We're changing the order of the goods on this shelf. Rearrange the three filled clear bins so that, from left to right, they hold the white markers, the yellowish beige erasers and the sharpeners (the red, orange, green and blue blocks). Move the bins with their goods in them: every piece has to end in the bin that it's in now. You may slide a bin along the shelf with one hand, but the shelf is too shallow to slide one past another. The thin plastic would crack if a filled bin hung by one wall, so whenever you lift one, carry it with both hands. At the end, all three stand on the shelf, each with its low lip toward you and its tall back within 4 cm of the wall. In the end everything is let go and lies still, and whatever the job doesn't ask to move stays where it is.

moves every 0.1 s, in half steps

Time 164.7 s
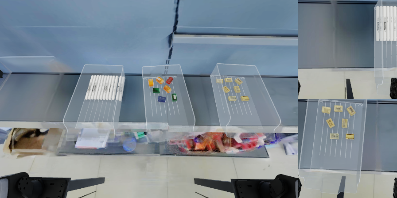C561 R612572305496589546600503504094 L395567310505588547600497496094

R484508500504500498460 L507510501504500501460
R469518501509500495460 L514520498510500503460
R446528500518500497460 L522534498519498502460
R433522500528500497475 L532530498532498502475
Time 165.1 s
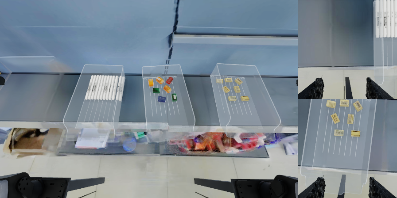C561 R605578304495589545600502508041 L397574309506589546600496495040

R444508506531504499484 L529516505537498502485
R445506514536508500500 L530514514540496501500
R444512522537510502500 L531520522543496501500
R437520518536510503500 L535530520544494500500
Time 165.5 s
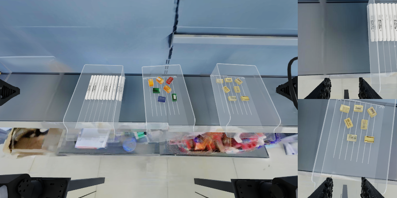C561 R596584303494584553599500511031 L403581307506583556600498493031

R435514520537512504500 L533530519547494499500
R436508525542512505500 L535522523552492499500
R437508524541514507500 L534518525554492497500
R437508524542514508500 L536516526554490497500
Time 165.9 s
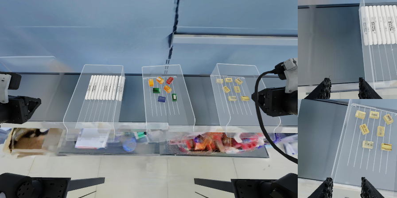C561 R582593302493577563599497515031 L411594304507572569600500490031

R436506525544514510500 L533514526553488494500
R436504525542514511500 L533512526553488494500
R436504525543516514500 L528508525552488493500
R434500524543516514500 L527504524553486491500
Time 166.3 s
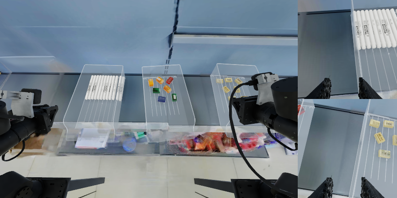C561 R571599303492569572599495516031 L418604304508561579599502489031

R434506524541514513500 L525498523552486490500
R432510524540514514500 L520488523547486489500
R430512523540514514500 L512478523543486488500
R428508522539512516500 L509470520538486487500
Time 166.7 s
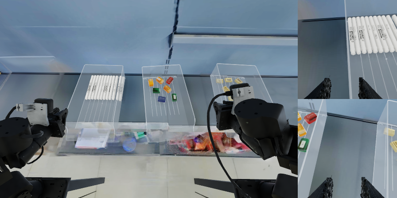C561 R558607304491557581598493516031 L423610304507547588599504490031

R432502520537512517500 L506468518530488488500
R444496519535512518500 L502466514523490490500
R453492516532512518500 L496466515518492491500
R463490514527510517500 L497474510513494493500
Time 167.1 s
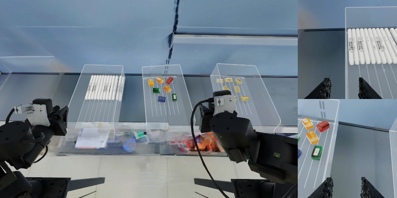C561 R548611305490547588599493515031 L423608305506539592600502493031

R471490510523510513500 L498482506509494495500
R477490510518508512500 L496486505508496496500
R481490508517508511500 L497488503505496497500
R485494506515506510500 L499492502
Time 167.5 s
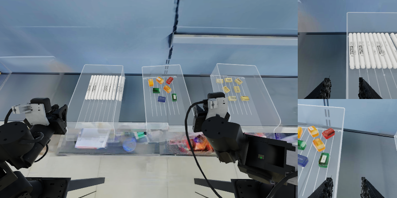C561 R544611306489541591599495514031 L423606306505536593600501495031

R485496503512506507500 L499494502
R486500502511506506500
R486498502511504506500
R490496502511504506500
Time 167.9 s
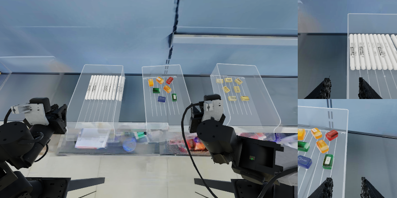C561 R541613307489538592599496514031 L423606306504536593600500495031

R496492502509504505500
R500494503507504503500
R502494501506504502500
R503496500504504501500
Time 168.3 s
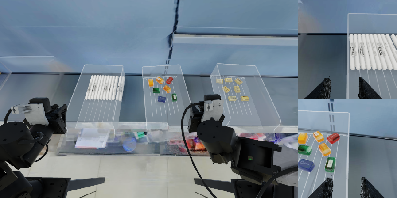C561 R541612307489536593599498513031 L423606306504536593600500495031

hold
hold
hold
hold
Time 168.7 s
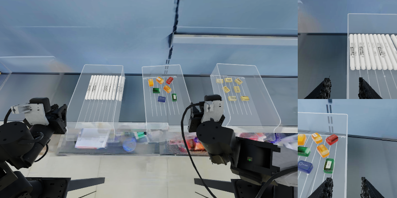C561 R541612307490535593599497512031 L423606306504536593600500495031

hold
hold
hold
R497530497497500500500 L504524498493500499500
R496556499496500499500 L508548499487500500500
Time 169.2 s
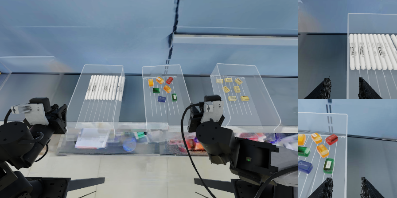C561 R541614307491535593599496511031 L423607306504537593600500496031

R497582503493500499500 L507574503482500501500
R497586510492500504500 L507588508480500499500
R493556512495500509500 L503574505484502497500
R487534516497500513500 L504550508494502495500
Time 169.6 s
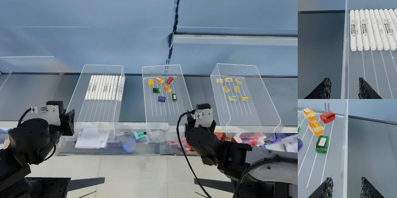C561 R542628306493539592599491512031 L424620307502549587600503495031

R488520518499500514500 L504530511502502491500
R492510517499500514494 L504516508503502493493
R494502511497498510494 L500508503504502495493
R485500503498500509479 L488504498504502495479
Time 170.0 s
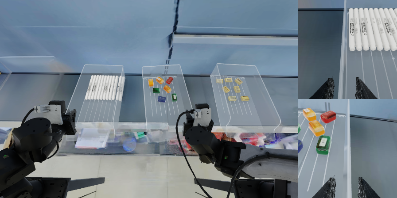C561 R541629308492538592599494511021 L424621309504548588600501496020

R474504500497502507481 L474514497503500497482
R454500496498506506491 L449520493500500500492
R437490495499510507500 L434522490
R431486493498508506500 L418524488498500506500
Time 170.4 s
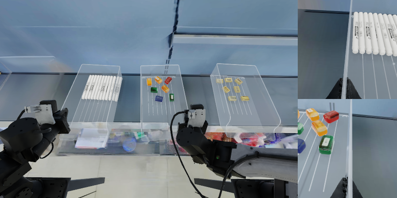C561 R535630307493538592600496509004 L416621309503545589600496498005

R441490494497508503500 L412526485497500507500
R460496496497508500500 L427530485494504508500
R468496498498506499500 L433528484491508508500
R473496499 L437526485489510507500
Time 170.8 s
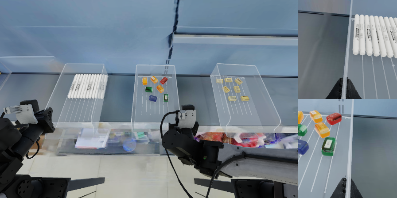C561 R528629307495538593600497506004 L401620309498543590600496504005

R476496498 L444526486488510506500
R480496499 L443516488489510504500
R484496500 L442500492492512504500
R489496501 L441492496492512504500
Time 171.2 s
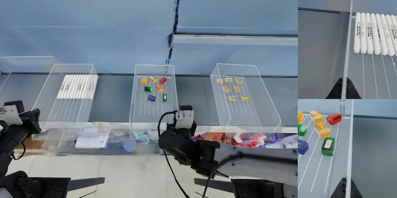C561 R527629307496538593600497505004 L390621308496545589600497506005

R488484498498500499514 L438488501496512505500
R488472498498500499514 L435488507499512504500
R491466498500500500508 L443490508500512503500
R495440496 L444490509503512505500
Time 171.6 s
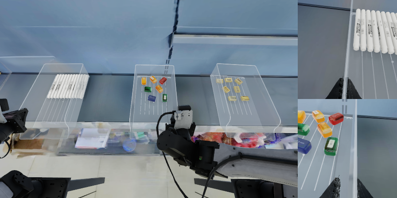C561 R526628306496538592600496506017 L378620309498549587600494506005

R497412495504500501500 L445492507504510508500
R495400496507502503500 L452490508504508508500
R498394496507502503500 L458490507504508508500
R502404494507502498500 L462492505504506508500
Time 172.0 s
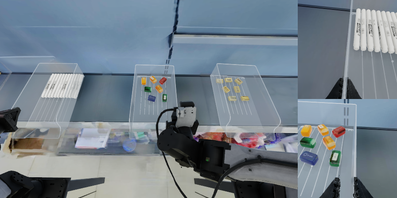C561 R524619305495536593600498506017 L370620310499549587600495504005

R521420499504502495514 L473492504505506507500
R540434504503502497514 L483492505505504507500
R568450511501504496507 L492482501506504505513
R588466515499504494500 L493474499508502506513
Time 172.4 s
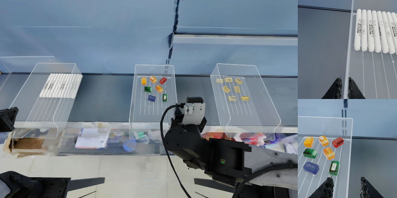C561 R529609305495533594600500505030 L367620310499548587600495504013

R593480518499504492500 L496470499509504505508
R589484517498502493500 L501456498512506504500
R581484514 L505444497515506504500
R582482512 L505434494516506503500
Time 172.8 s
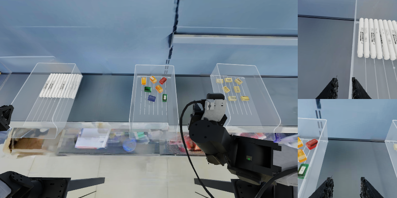C561 R545608307501533594600495501030 L366614310497544590600499504017

R558482511 L508448493513506500500
R554482510499494504500 L511460493509506495500
R557486510499494504500 L516472493508508491500
R578488509 L518468491508506491500
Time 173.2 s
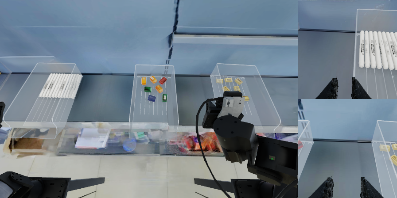C561 R557607309502534594600495499030 L365607309496538592600502504017

R556484507499496504500 L516470493506506492500
R550484505499494504500 L525476497505506491500
R553490504499492502500 L533486501502506491500
R576496502497494500500 L542490503500506490500
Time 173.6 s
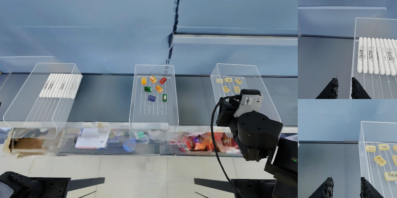C561 R569606310504534594600497497030 L366602309496535594600501504017

R557492502499494502500 L536494503499506492500
R550492499497490500500 L549502503498504493500
R554502497495488496500 L562508503496502492500
R573508495495490496500 L576508505496502492500
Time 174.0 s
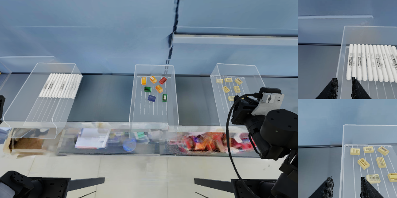C561 R581604311507532595600499493030 L374598311499532595600503500017

R551506495494488498500 L555520498495498491500
R543508491493486497500 L553532494492494488500
R546510491493484497500 L560538492489492488500
R564514487493486497500 L580536493490496490500
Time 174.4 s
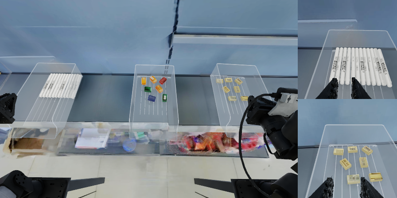C561 R594605310510532594599499490030 L386597312502531595600502497017

R543508488496486499500 L554532490491494492500
R532512489494480498500 L544538487489488491500
R533512488496478499500 L545542485488486493500
R555516486496482499500 L567540484489490494500
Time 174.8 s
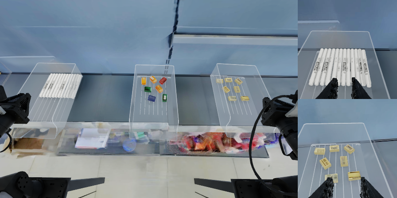C561 R607606309514534593599498486030 L398597312505530595600501495017

R531510487497480500500 L543536485490488497500
R512504492499474502500 L524540483490484497500
R502502494502472501500 L515542484488482498500
R515502491502478501500 L524542483488486498500
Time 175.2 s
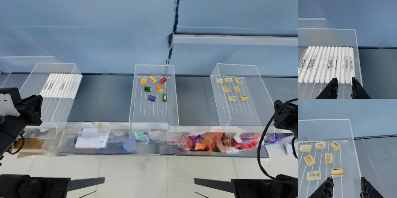C561 R617608307514535593599498486030 L407598311505531595600499495017

R513504493502480501500 L524534483492488501500
R501502498503478500500 L510532485492486501500
R489496501504478501500 L497530487493486502500
R487494503507480498500 L495532491493488502500
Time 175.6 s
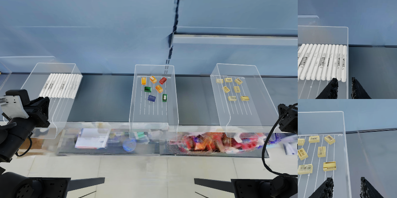C561 R620611305511538592599499488030 L412599309503532595600499497017

R489488504510484498500 L498534490493490502500
R496492502510486498500 L503536490493494502500
R499492502510488498500 L506534489494496501500
R500492503510488498500 L506532489496496502500
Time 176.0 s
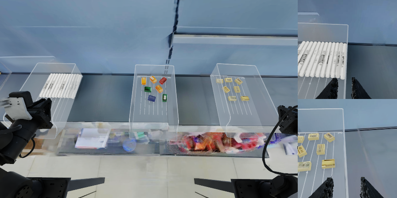C561 R622613305510538592599500489030 L413600309502532595600499498017

R499490504510488498500 L508530491
R495484506510488498500 L503524493
R492480507510488498500 L495518496
R488476506511488496500 L491516498
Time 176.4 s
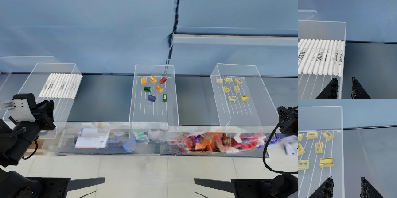C561 R623614304509538592599500490030 L415601308502533595600499498017

R489478507511488496500 L494516498
R491478505510490498500 L494516498
R491480505510490498500 L495516496
R490484502507492498500 L497512497
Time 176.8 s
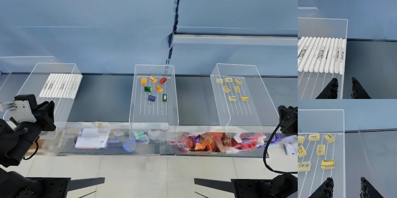C561 R622613305507536593600499492030 L414603307501534594600500499017

R492486504507494498500 L498504499
R494490501
R497494500
hold
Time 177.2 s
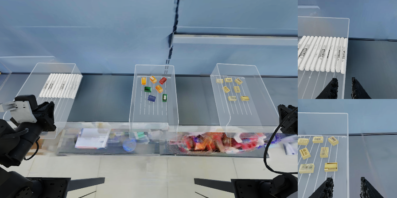C561 R621612305505534594600499495030 L414604307500534594600500500017

hold
hold
hold
hold
hold
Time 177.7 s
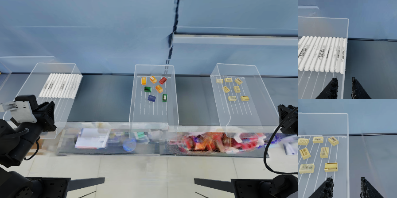C561 R621612305505534594600499495030 L414603307500533594600500500017

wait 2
R503530500492500501500 L516494503500500500506
R506556499483498502500 L532486505500500500506
R505574504480498502500 L557480510
R505582509479500501500 L569472517504496498500
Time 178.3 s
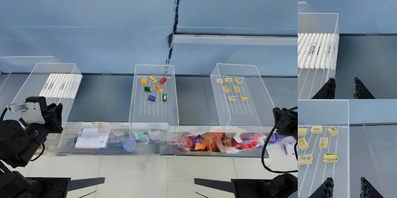C561 R621618305504539592600500495030 L420606307503536593600502496023

R504566511484500497500 L563458520508492496500
R507538513495500493500 L562452522513488493500
R507516516502500491500 L562454522512486492500
R507508516506502492500 L572454522513486490500
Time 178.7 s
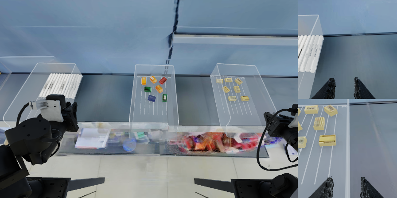C561 R621629305503548588600503495030 L433605308505537593600504493023

R506500515505500494500 L546460519512486492500
R505496509504502495494 L547464518509488492500
R505490507504502495494 L556468517508488493500
R503492505 L580472516507492495500
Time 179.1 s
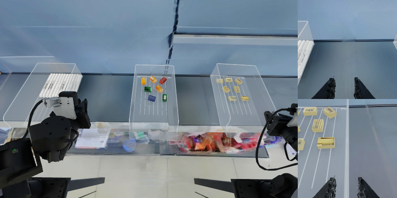C561 R622629306504546588600501495025 L445602310503535594600503495023

R502494504 L558478514507492495500
R492496504500500497482 L552480511507492495500
R483500502501500498482 L560480512505492497500
R477506500500500500492 L582480512504494498500
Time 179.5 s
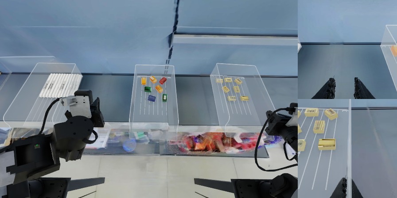C561 R621629307504546589600499496004 L454601311503533594600501496023

R483508499 L559484509504494498500
R471510497 L553490507504492501500
R457510496497500503500 L556496507502492504500
R444512493 L579496507501494506500
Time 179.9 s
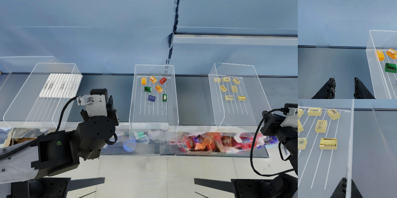C561 R617629307504545589600497497004 L466600311504531595600498496023

R461512494496500505500 L555498505499496507500
R457516493493502505500 L549504503500494510500
R445518492493502505500 L552508503498494512500
R425518491492500507500 L576510502500494513500
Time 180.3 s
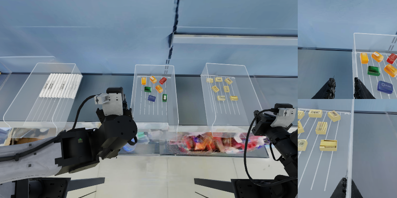C561 R606629307500543590600497501004 L480598312505529595600495496023

R449518490492502507500 L551510500497496513500
R458516492491508505500 L547512499499494514500
R455514492490510502500 L551512500499494514500
R438510494492508501500 L572514499499496514500
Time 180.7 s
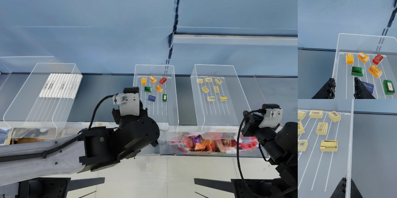C561 R595629306497542591600498505004 L491598312506528596600494496023

R458506497493508502500 L551518497497496516500
R470496502493512502500 L545520498499496517500
R471484507494514501500 L550518499499494517500
R457474509496510502500 L569518497499494517500
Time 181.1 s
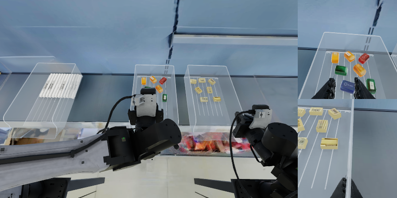C561 R587629305497545589600498505004 L503598311506528596600493495023

R470474509497510500500 L549520496499496517500
R478476511500510503500 L545524492499496520500
R484482510502510501500 L546526494500496523500
R479482514502508501500 L568524496499496520500
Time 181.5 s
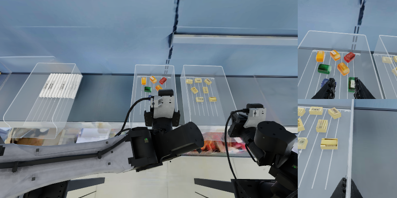C561 R583628305498546589600497504004 L514598310507528596600492495023

R482478513503508503500 L545526495499496520500
R487482513506506502500 L542530493500496523500
R491486511507506503500 L541530494500494523500
R494488511510504503500 L551528495501494521500
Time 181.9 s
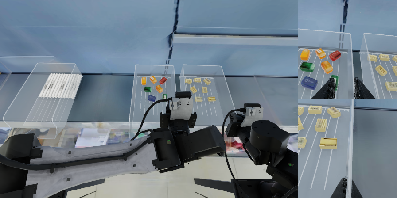C561 R582629306500546589600496503004 L526598309508527596599491495023

R495488509510504503500 L531534494500496523500
R497490507512504504500 L516538493500496526500
R498494506512504502500 L513536497500496526500
R498494506512504502500 L517532498501496521500
